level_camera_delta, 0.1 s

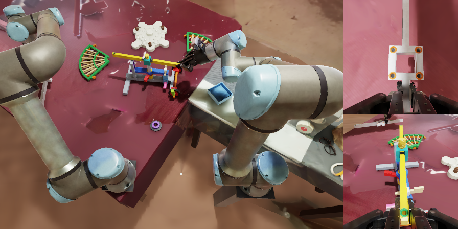R 29 791 695, -74 65 18, 24 0 97, 13. L -694 891 758, 2 97 -26, -99 -1 -14, 13. Camera 975, -1 88 47, 100 1 0

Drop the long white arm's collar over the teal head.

R500500500500500500487 L555464516500504500488
